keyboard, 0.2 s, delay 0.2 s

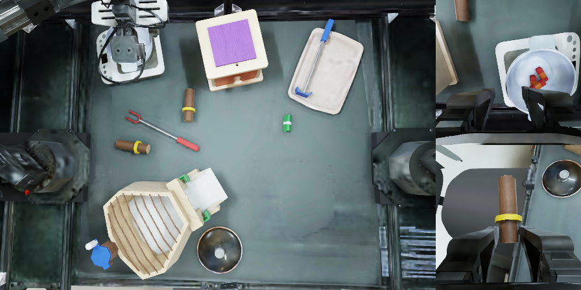R 161 489 -299, -44 84 -32, -19 26 95, 25. L -194 578 320, -3 100 -1, -100 -3 -4, 36. Camera 702, -3 100 9, 100 3 0

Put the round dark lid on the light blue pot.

R> x24 L> d20 r4 s20 q5 z15
